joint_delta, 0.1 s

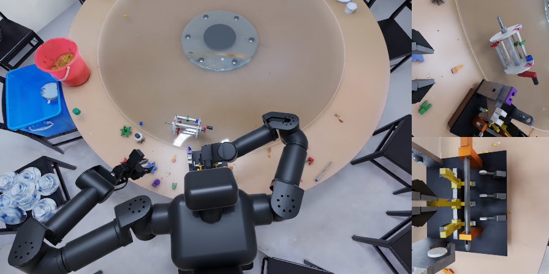R joints -87 -29 112 -135 27 21 78, 259 -11 169, 15 0 -99, 0 100 1, 8. L joints -59 117 -83 -149 63 28 -15, 255 289 219, 36 -44 -82, -77 -64 0, 37. Camera 10 4 1258, 33 -1 -94, -9 -100 -2

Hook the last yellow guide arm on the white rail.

R503501503492504509503496 L500500500500500500500501
